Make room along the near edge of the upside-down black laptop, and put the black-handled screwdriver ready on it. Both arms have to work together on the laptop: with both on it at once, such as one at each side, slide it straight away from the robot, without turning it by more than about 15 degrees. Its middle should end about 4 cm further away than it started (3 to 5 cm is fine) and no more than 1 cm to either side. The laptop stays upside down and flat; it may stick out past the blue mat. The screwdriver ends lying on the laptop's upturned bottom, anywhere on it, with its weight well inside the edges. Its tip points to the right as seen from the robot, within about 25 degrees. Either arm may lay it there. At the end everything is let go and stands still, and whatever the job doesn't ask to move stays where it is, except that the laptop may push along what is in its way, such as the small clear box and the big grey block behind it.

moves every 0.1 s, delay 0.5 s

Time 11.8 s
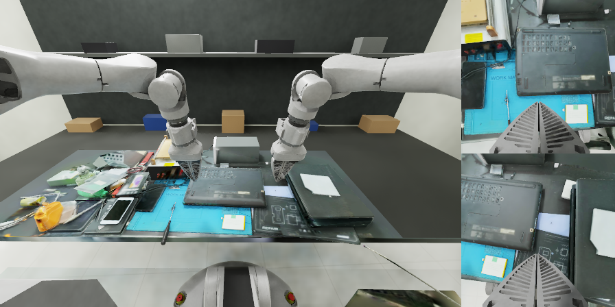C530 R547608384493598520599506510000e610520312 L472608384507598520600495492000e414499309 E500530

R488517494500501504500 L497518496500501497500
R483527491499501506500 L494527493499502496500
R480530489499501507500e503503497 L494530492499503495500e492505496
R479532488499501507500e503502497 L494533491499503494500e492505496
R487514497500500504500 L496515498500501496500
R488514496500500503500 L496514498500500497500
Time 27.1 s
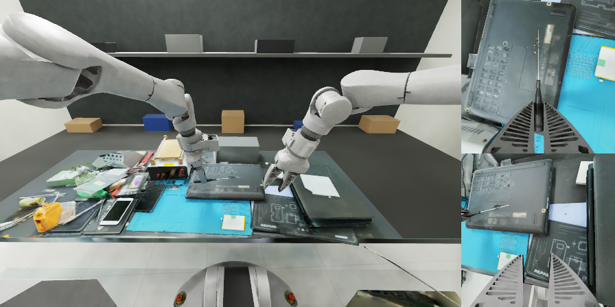C530 R542615379472594518596527506049e619520305 L477627407514598517512515402014e446500321 E500530

L502509502e500510502
L500508500e498508501
L498510498
L497510499
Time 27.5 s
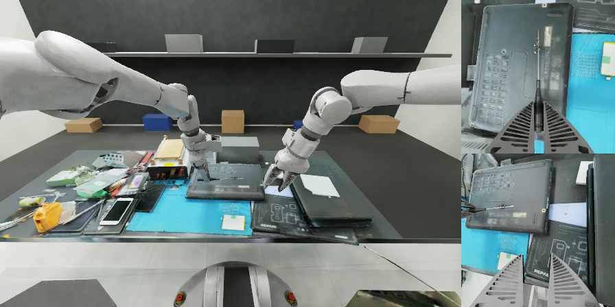C530 R542615379472594518596527506049e619520305 L479630410514598516504516401014e450505323 E500530

L499509500
L500507500
L500504501
L500502501
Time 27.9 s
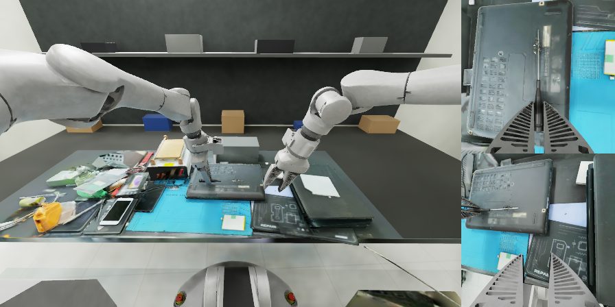C530 R542615379472594518596527506049e619520305 L480632410514598515502515401014e451508323 E500530

L500502500
L500502500
L500502500
hold
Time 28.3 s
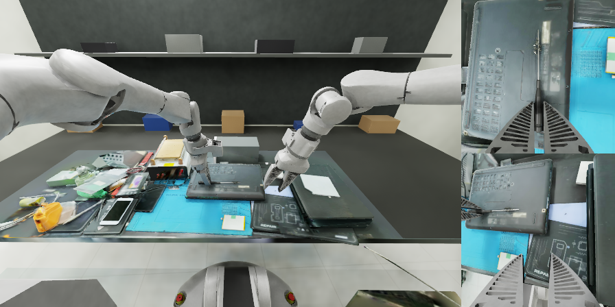C530 R542615379472594518596527506049e619520305 L479634410514598515503515401014e451509323 E500530

hold
hold
L500500500500501500518
L500500500500501500518
L500500499500500500513
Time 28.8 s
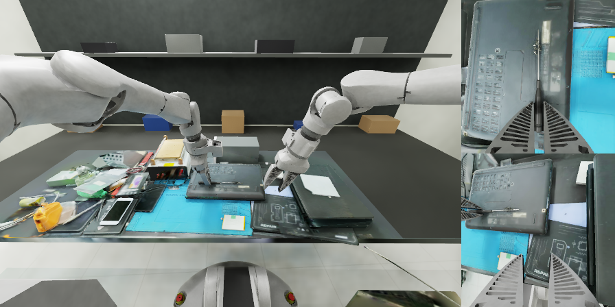C530 R542615379472594518596527506049e619520305 L479634410514598515502515401014e451509324 E500530

hold
hold
hold
hold
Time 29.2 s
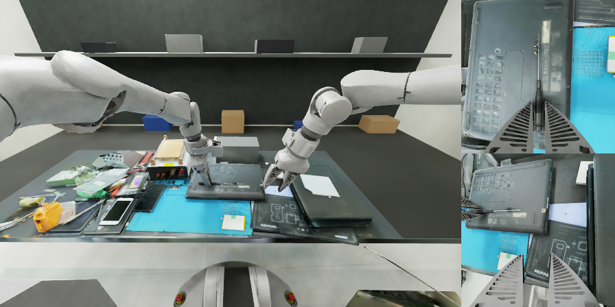C530 R542615379472594518596527506049e619520305 L480634411514598516502516401029e451509324 E500530

L498489499
L497479497
L491466491500500500529
L486458485500500499529
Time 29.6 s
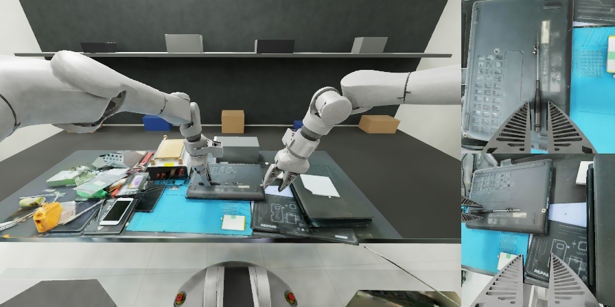C530 R542615379472594518596527506049e619520305 L480635410514598516502516401031e450508323 E500530

L478457479501499499517
L473461475
L478470479
L485477486e472483484
L493488494e484494492
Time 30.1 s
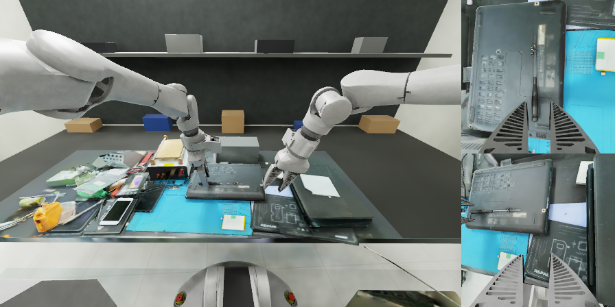C530 R542615379472594518596527506049e619520305 L476625406514598514501514401057e444500320 E500530

L498495498
L501497500
L501497501
L501498502
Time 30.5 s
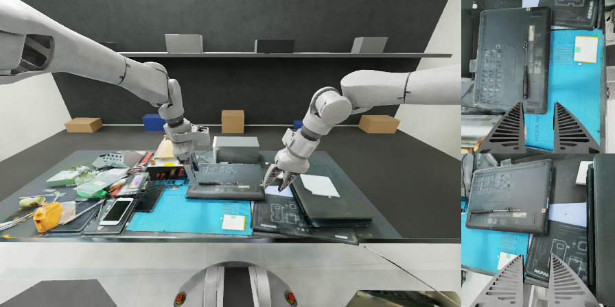C530 R542615379472594518596527506049e619520305 L468613397514598516502515401059e433488314 E500530

L502498501
L501498501
hold
hold
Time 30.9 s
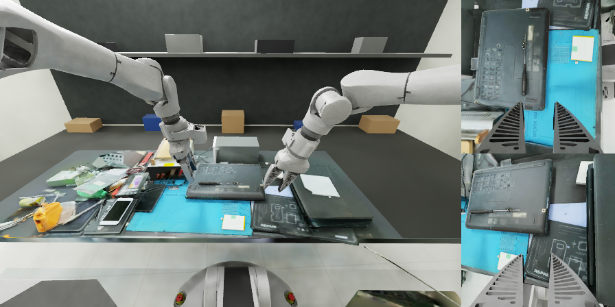C530 R542615379472594518596527506049e619520305 L467612396514598516502515401059e429487313 E500530

hold
hold
hold
hold
hold
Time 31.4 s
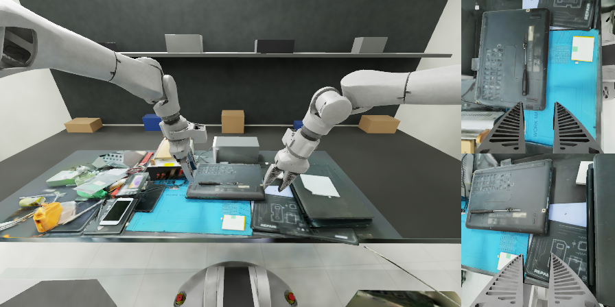C530 R542615379472594518596527506049e619520305 L467612396514598516502516401059e429487312 E500530

hold
hold
hold
hold
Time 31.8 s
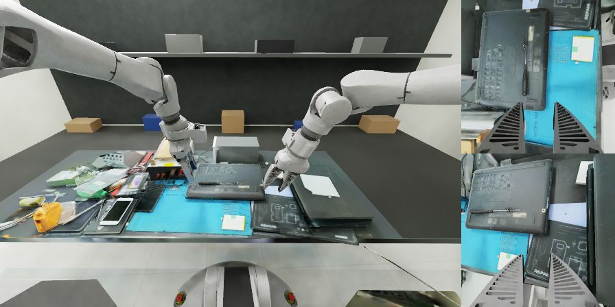C530 R542615379472594518596527506049e619520305 L467612396514598516502516401059e429487312 E500530

hold
hold
hold
hold
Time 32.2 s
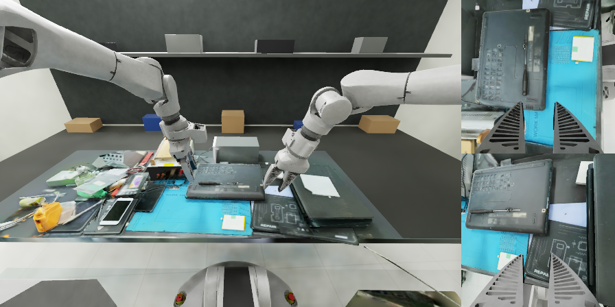C530 R542615379472594518596527506049e619520305 L467612396514598516502516401059e429487312 E500530

done
